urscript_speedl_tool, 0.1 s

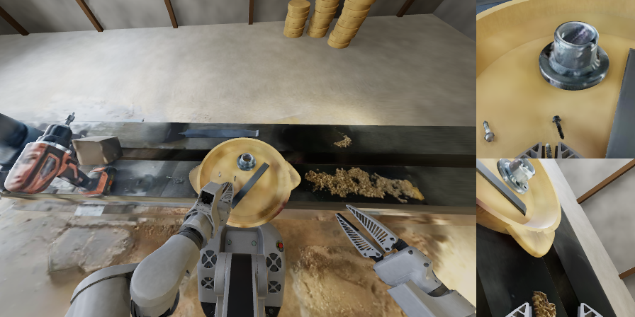R 307 454 48, -36 35 87, 42 -77 48, 33. L -47 520 152, 25 69 68, 94 0 -35, 7. Base. Camera 563, -2 89 46, 100 2 0

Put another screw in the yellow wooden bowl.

speedl(in_tool([0.000, 0.000, 0.000, 0.00, 0.00, 0.00]), a=5) # right
rq_move(184) # right
speedl(in_tool([-0.051, 0.023, 0.025, -0.02, -0.02, 0.02]), a=5) # left
rq_move(243) # left
set_base([0.000, 0.000, 0.00])
